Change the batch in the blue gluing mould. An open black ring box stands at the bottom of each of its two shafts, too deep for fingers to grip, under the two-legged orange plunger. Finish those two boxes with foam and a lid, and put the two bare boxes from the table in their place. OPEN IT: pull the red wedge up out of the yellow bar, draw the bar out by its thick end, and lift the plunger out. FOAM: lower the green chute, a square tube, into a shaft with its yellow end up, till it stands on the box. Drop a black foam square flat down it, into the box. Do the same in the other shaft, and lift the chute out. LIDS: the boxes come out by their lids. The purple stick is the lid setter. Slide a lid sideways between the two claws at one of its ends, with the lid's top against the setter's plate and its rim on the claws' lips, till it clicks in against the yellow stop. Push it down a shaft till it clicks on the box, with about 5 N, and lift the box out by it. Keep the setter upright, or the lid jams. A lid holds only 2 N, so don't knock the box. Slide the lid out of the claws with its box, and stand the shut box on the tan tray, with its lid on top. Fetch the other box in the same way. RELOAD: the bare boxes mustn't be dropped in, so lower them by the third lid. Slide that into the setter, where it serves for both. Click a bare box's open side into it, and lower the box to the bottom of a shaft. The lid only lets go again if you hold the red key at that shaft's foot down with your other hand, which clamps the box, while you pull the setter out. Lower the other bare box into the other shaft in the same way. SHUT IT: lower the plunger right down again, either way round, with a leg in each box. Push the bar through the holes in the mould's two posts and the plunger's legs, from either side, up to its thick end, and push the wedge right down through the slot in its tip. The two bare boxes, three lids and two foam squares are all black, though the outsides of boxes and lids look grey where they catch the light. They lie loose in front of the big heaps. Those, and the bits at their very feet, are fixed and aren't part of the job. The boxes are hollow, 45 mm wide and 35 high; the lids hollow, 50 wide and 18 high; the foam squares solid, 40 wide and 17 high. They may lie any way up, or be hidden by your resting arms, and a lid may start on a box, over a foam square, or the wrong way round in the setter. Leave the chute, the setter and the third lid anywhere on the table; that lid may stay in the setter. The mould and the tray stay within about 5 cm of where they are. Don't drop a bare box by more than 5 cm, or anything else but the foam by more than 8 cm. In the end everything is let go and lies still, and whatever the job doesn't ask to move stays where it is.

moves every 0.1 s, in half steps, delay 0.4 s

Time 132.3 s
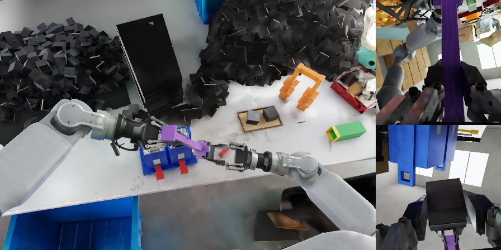C560 R515693336401495513487523404043e639679251 L500658331594534496513475596018e398609251

R498494499
R498494499
R498494499
R498496499
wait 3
R500498500502500501526
R500498500502500501526
R502502501500500500521
R504506501499502498506
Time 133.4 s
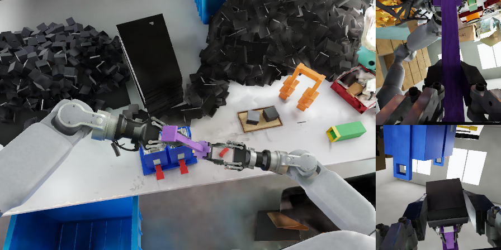C560 R513690335401494511488524404043e639679252 L500658331594534496513476596018e398609251

R538508498 L482488506499496504490
R571510490 L466474510496494507490e491492479
R560512493485504502495 L460446518492484514490e490466468
R532514496470508504495e509492465 L466426526490476522490
R494512490450512509485e499504458 L450434540485470531490
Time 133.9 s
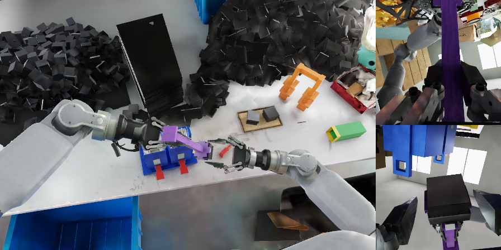C560 R512689335401493511488525404068e639679252 L500658330594534495514476596018e398609251

R470504490434518515487 L428458551481466538490
R459504485424518519480 L413482562479462540490
R458502480423518519486 L414488564481462540490
R457502482423520519480 L433512548486474529490e527446514
R456500480423520519486 L456526534491484518490e521466516
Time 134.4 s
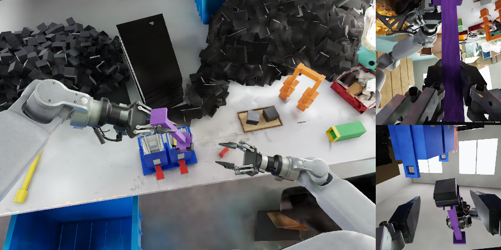C560 R521690334403492521480497402058e643675243 L488648337584553507498490599018e397598245

R456502480422518520481e473518453 L475554516494490509490
R455502482422518520488e463524459 L490560508
R453510481423518519484 L498542499
R451508481424518519490 L499516498
R452512485424520521490 L499496502
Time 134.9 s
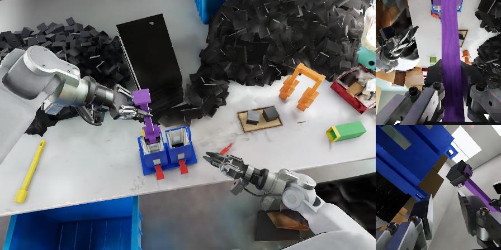C560 R511691333410498543469431434030e637679231 L472650348565574516476500597018e402586246

R451512489426520521494 L498496501
R451516489426520521495 L498496501
R453518491424520519500e427542511 L499496502
R453522491424520519500e436538530
R453526491426520520500
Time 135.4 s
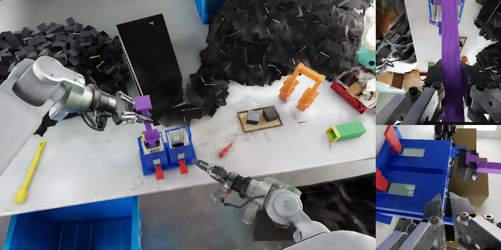C560 R500696330418520553478403502010e622689221 L472657348565575516475501597018e402588247

R453532491424520521500
R454536494424520521500e438530545
R457536499424522519500e455524558
R458544495424518515500
R454542496429518516500
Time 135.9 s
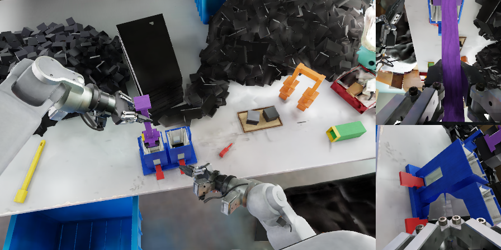C560 R489704327422542546500426568003e603699223 L472657348565575516475501597018e402588247

R456540501436518516500e446512533
R458546503460512510500e479506532
R463554513485504502500
R477538502494500500500
R490514499
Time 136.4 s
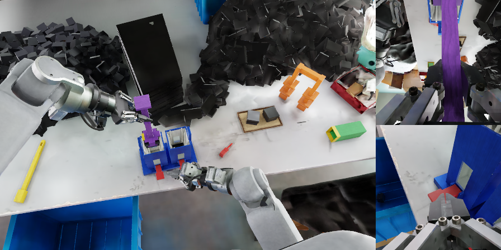C560 R478714325420554527523487596003e586704232 L472657348565574516475501597018e402588247

Re509500506
Re509500506
R502506499
R502504499
hold
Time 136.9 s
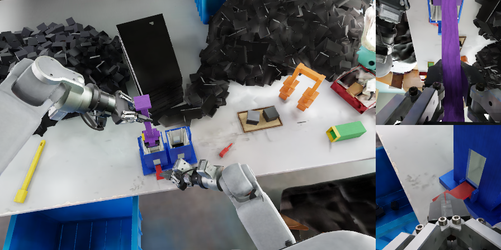C560 R473721326420555523527500596003e582705235 L472657348565574516475501597018e402588247

hold
L500522500
L500544500
Re524500517 L499556496499500498490
Re531498523 L497554495
L495548497
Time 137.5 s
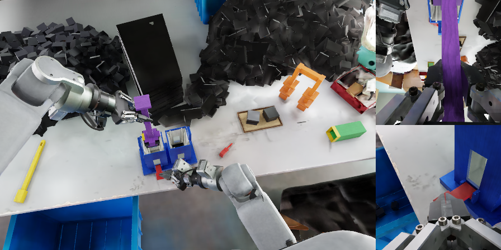C560 R472721326420555523527500596003e583705236 L472657349565574517475500597018e401588247

L497542497
L497554497
Re527498524 L497568497
Re531498525 L494586498
R502504501 L497592497e504520522
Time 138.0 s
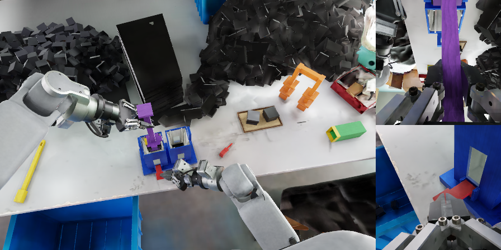C560 R473722326420555523527500596003e587705238 L472666349566573517475500597018e401592248

L497580497e506516522
L497566497
Re523496521 L497552497
Re527496522 L497546497
R504516501 L496528499
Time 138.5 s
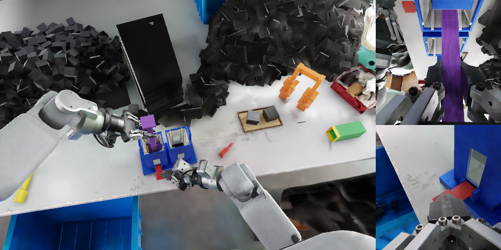C560 R472721326420555523527500596003e590705241 L472684349566573517475500597018e400598251

R500526500 L499514498
R501536498 L498506499
R501538496 L499506498
R501524496e522496510 L499506498
R503514497e521496514 L499506498
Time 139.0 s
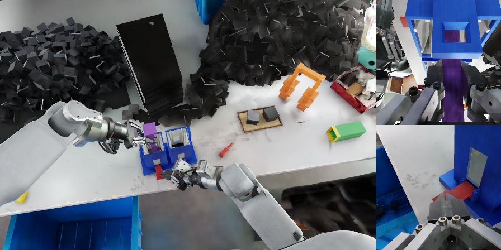C560 R472722326420555523527499596003e593704243 L472693349566573517475500597018e401601254

R507514498 L499506498
R507514498 L499504498
R507514498 L499504498
R507514498
R504514499
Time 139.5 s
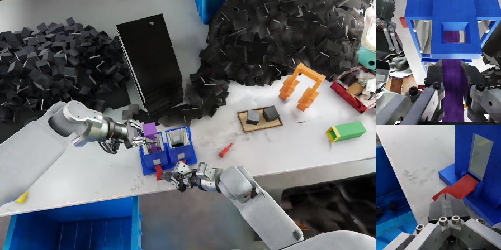C560 R472726326419554523527499596003e594704243 L472693349566573517475500597018e401601254

R504514499
R505514497
R505514497
R505514497
R505514497
R505514497
R505514497 L498480499
R505514497 L500460500
R505514497 L502414501
R505514497e521496516 L506376502
R505514497e522494518 L512352503
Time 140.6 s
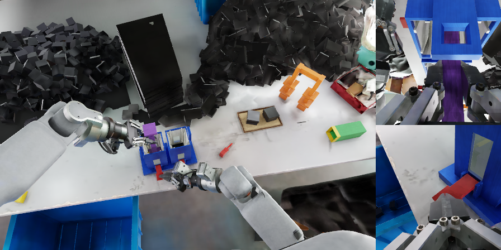C560 R472726326419554523527499596003e595704243 L471694348566574517475501597018e401600254

R507514498 L511346505
R533482492 L510354503e514436477
R559450487 L507366506505500495490e516440479
R585420506502502507506 L491412494495488486490
R599410525505502514506 L479448484486478474490
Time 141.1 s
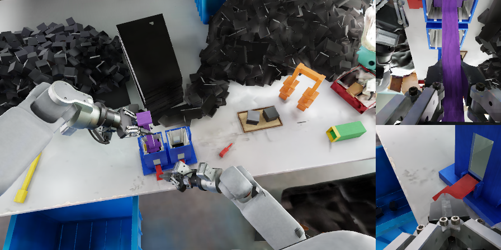C560 R472726326419554523527499596002e598703244 L470672348565575515474502597018e401592249

R612418545504506516510e576470487 L465472468475466460490
R615422551504506518508 L463474461470460450490
R616426554506506516512 L461478461468458448490
R617426556506506516509 L462478463468458448490
R616424554504506518512 L467476462470458449490
